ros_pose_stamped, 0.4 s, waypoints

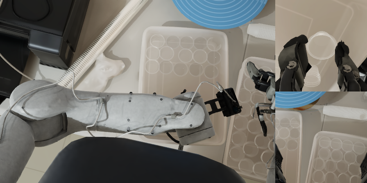R 454 -285 224, 81 12 -58, 15 -99 0, 120. L 297 -142 64, 10 -18 -98, -87 -50 0, 39. Camera 183 -1 1029, 17 3 -98, 20 -98 0
right_pose: {position: {x: 0.4544, y: -0.2855, z: 0.2238}, orientation: {x: -0.887, y: -0.066, z: -0.456, w: 0.032}}
right_gripper: {position: 0.1202}
left_pose: {position: {x: 0.2975, y: -0.1418, z: 0.0645}, orientation: {x: 0.861, y: -0.497, z: 0.091, w: 0.055}}
left_gripper: {position: 0.0392}

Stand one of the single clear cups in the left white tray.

right_pose: {position: {x: 0.4543, y: -0.2856, z: 0.2239}, orientation: {x: -0.887, y: -0.067, z: -0.457, w: 0.032}}
left_pose: {position: {x: 0.2954, y: -0.1412, z: 0.0389}, orientation: {x: 0.865, y: -0.491, z: 0.087, w: 0.052}}
left_gripper: {position: 0.0367}
